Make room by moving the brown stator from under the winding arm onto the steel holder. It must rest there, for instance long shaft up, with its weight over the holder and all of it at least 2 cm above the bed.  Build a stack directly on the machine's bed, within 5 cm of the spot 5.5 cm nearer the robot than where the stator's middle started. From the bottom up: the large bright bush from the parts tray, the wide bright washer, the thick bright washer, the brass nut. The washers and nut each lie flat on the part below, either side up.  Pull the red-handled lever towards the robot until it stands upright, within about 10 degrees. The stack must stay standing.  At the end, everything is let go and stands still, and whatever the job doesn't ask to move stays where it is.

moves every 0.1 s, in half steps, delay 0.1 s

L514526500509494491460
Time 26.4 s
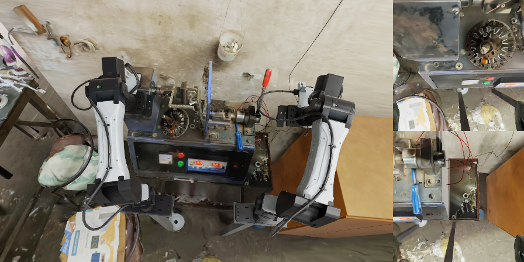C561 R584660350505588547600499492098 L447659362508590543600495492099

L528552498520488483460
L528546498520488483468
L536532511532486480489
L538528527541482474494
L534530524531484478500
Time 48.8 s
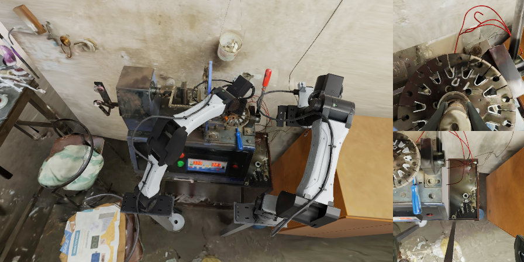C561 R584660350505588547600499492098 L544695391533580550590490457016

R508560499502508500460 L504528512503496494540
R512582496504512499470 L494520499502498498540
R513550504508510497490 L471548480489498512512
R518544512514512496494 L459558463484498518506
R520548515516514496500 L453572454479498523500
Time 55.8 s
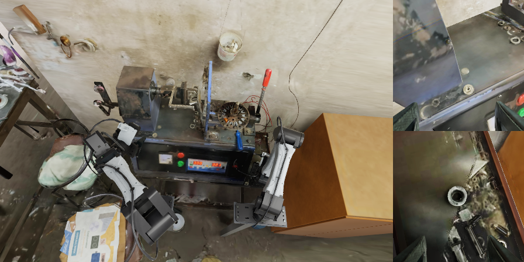C561 R593794354521581555594499466051 L439698356537550578588509453065

R501520492 L524564470486508470500
R499518492 L526556472488508471500
R499516492 L526556472486506470500
R499516492 L524556472486506470500
R499516492 L524556472485504468500
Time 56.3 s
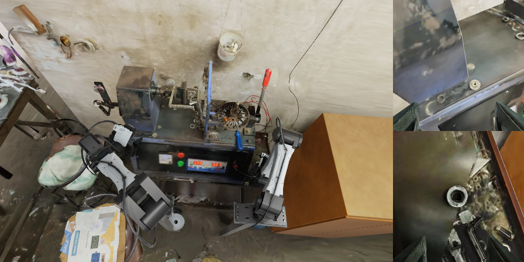C561 R594797354521581555594499466051 L436700357537549579587511453065

R499514492 L532556471483506468500
R499512490 L540554470483506468500
R498508488 L544554468483506468500
R498508488 L544554468482506468500
R498508488 L544554468481506466500
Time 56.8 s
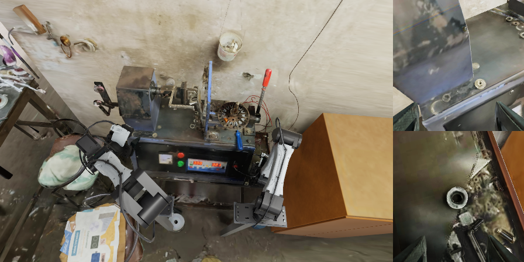C561 R594798355521580556594499466051 L434700357537548580587512453065

R498508488 L544556468481504466500
R498508488 L546556467479504467500
R498508488 L546556465479504467500
R499506490 L546558465479504465500
R499502494 L546558465479504465500
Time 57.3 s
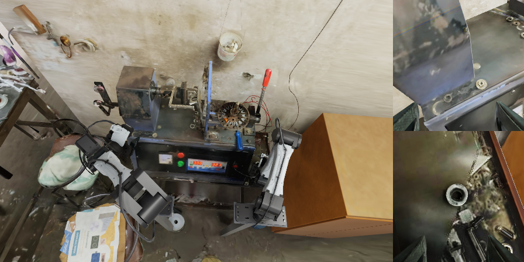C561 R593799353521581555594499466051 L434699358537548580587513453065

L548558465479504465500
L548558465479504465500
L546558465479504465500
L546558465479504465500
L548558465479504465500
L548558465479504465500
R499500496 L546558465479504465500
L546558465479504465500
L548558465479504465500
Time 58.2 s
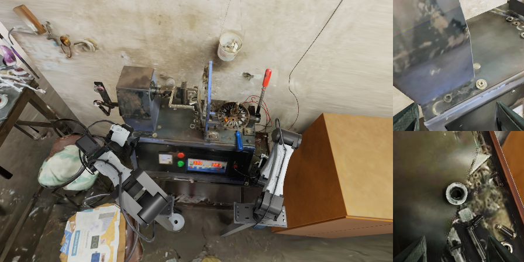C561 R593798353521581555594500465051 L434699358537548580587513453065

L548558465479504465500
L548558465479504465500
L546558465479504465500
L546558465479504465500
L546556465480504468500
L544552468482504470500
L544552468482504470500
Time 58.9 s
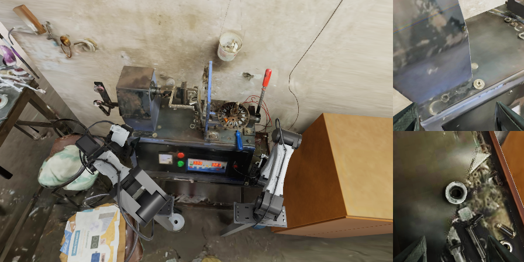C561 R594798353521581555594500465051 L434700357538547579587510452065

L544552468482504470500
R506520517506500497500 L544552468482504470500
R513538535511500494500 L544552468482504470500
R517552548513500494500 L544552468482504470500
R517546552515500494500 L542552468480502472500
R514528546513500494500 L542552466480502472500
R511522537512500496500 L538546471482502474500
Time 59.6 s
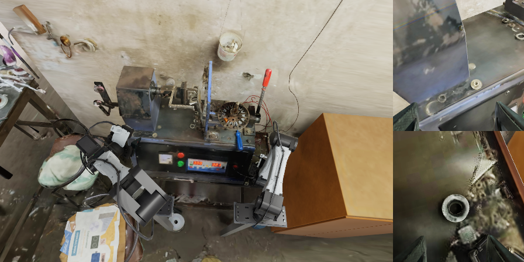C561 R596808360523577560594500465051 L435702357540547578587507452065

R510520531510500497500 L533538475485502478500
R508518527508500497500 L531538476485502478500
R505516524506500497500 L531538476485502478500
R505512520 L531538476485502480500
R504512518504500497500 L531536476487502480500
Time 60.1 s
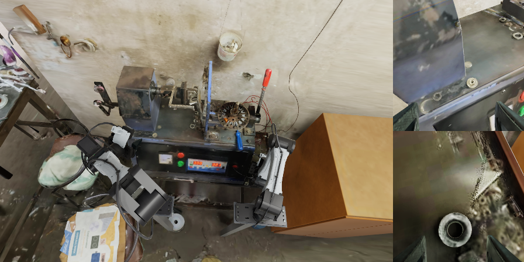C561 R598811364524574563594500465051 L436702356540548578587506451065

R504512516 L531534476487502480500
R504514514504500497500 L531536476487502480500
R504516514 L531536476487502480500
R501512510 L531536476487502480500
R501506508 L529536476485502480500
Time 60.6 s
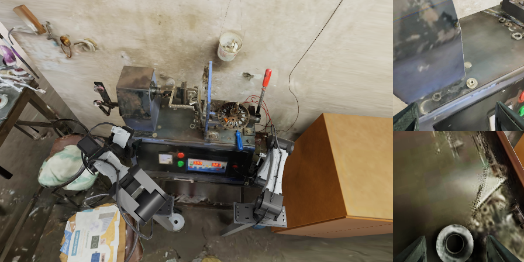C561 R599814366525572565594500465051 L436702356541547578587506451065

R501502506 L529536476485502480500
R501502506 L529536476485502480500
R499502506 L529534476487500482500
R499502504 L529532476487500482500
R501502504 L529532476487500482500
R501502504 L527532478487500482500
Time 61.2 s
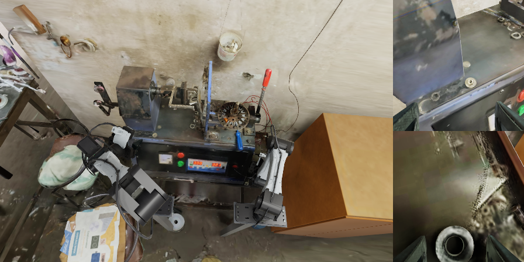C561 R599814366525572565594500465051 L436703356541547578587505451065

R501502506 L527532478487500482500
R499502504 L527534478487500482500
R501502504 L527534478487500482500
R501502504 L527534478487500482500
R501502504 L527532478487500482500
R501502504 L527532478487500480500
R499502504 L524526481488500484500
R501502506 L520522483490500485500
R499502506 L520522483490500485500
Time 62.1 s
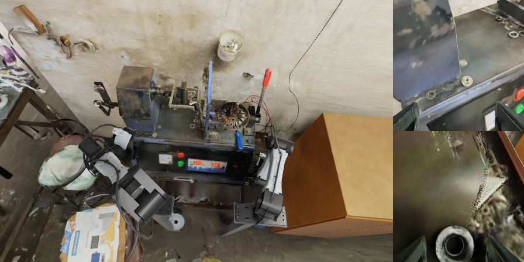C561 R599814366525572565594500465051 L437704355542548577587503451065

R501502504 L520522483490500485500
R499502504 L520520483490500485500
R501502504 L518520483490500485500
R501502504 L516518488492500487500
R501502504 L513514490492500489500
R501502504 L513514490492502489500
R499502506 L513514490495502491500
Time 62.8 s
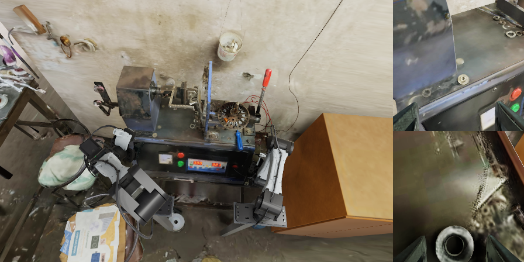C561 R599814366525572565594500465051 L438705354543548576587500451065

R499502506 L513512492495502491500
R499502504 L511510492497500492500
R501502504 L511510492495500493500
R501502504500500500495 L511510492495500493500
R501502504500500500495 L511508492497502494500
R499502504500500500492 L511510492495500493500
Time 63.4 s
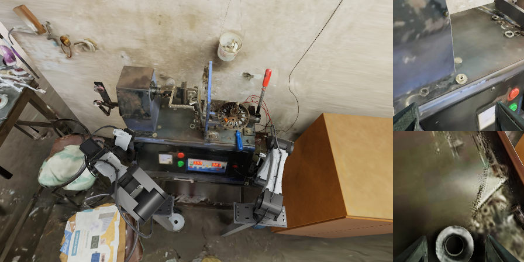C561 R599814366525572565594500465049 L438706354544548576587499451065

R499502506500500500492 L511510492495500493500
R499502506500500500492 L511510492495500493500
R499502506500500500492 L511510492495502493500
R499502504500500500492 L511510492495502493500
R499502504500500500492 L509508493497500494500
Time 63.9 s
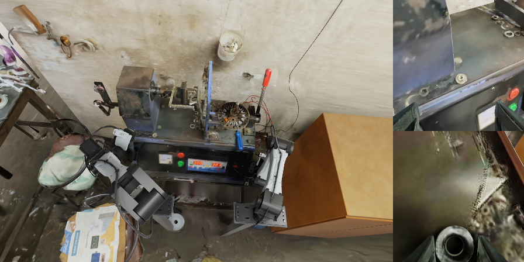C561 R599814366525572565594500465035 L438706354544548576587498451065

R500502502500500500492 L509508493497500494500
R500502502500500500492 L509508495497500494500
R500502502500500500495 L507506495
R498502502500498500495 L507506495
R495476497498498500506 L507504495
